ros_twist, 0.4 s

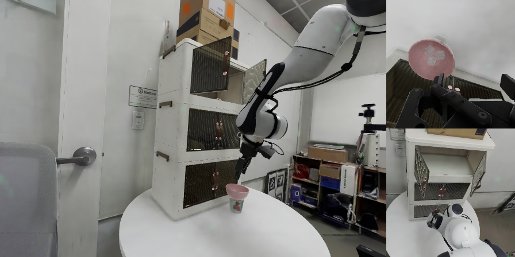R 601 -37 216, 27 4 -96, -35 93 -6, 89. Camera 148 564 442, 82 -57 -2, -57 -82 7

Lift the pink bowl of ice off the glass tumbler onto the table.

twist: {linear: {x: 0.013, y: -0.028, z: -0.048}, angular: {x: -0.12, y: -0.01, z: 0.04}}
gripper: {position: 0.089}
